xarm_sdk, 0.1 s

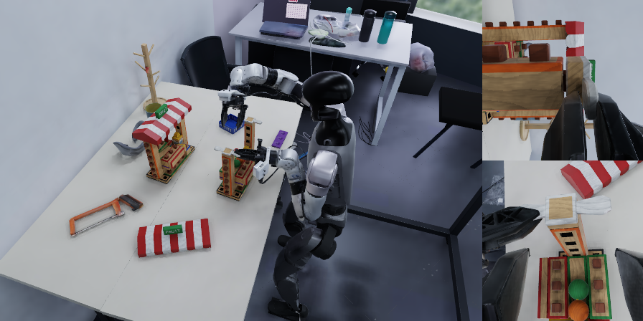R 322 33 279, -5 76 -65, 97 -12 -21, 49. L 279 102 222, 99 17 0, 0 -1 100, 5. Camera 13 864 972, 23 -68 -70, -95 -31 0
right.set_servo_cartesian([321.8, 33.0, 279.4, -161.9, -46.9, 69.5])
right.set_gripper_position(511)
left.set_servo_cartesian([278.8, 102.0, 222.4, 90.0, -0.3, 99.7])
left.set_gripper_position(49)

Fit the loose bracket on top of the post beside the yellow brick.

right.set_servo_cartesian([321.8, 33.0, 279.3, -161.8, -46.8, 69.5])
right.set_gripper_position(517)
left.set_servo_cartesian([279.9, 99.4, 206.6, 93.4, -0.8, 99.3])
left.set_gripper_position(0)
